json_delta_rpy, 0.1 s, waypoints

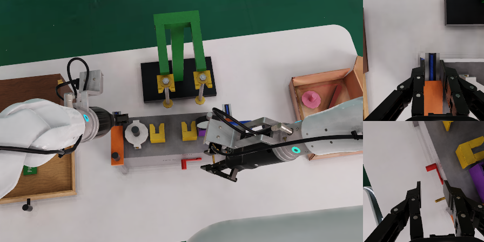R 443 -50 172, 10 52 -85, 95 -30 -7, 34. L 576 170 138, 38 -12 -92, 0 -99 13, 23. Camera 253 27 980, 34 -3 -94, -8 -100 0

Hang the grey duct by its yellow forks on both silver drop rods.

{"right": {"position": {"x": 17.8, "y": -46.2, "z": 30.0}, "rotation": {"roll": -2.6, "pitch": -3.2, "yaw": -2.3}, "grip": 0.35}, "left": {"position": {"x": 0.6, "y": -0.1, "z": 0.0}, "rotation": {"roll": 0.4, "pitch": -0.1, "yaw": -0.1}, "grip": 0.00}}
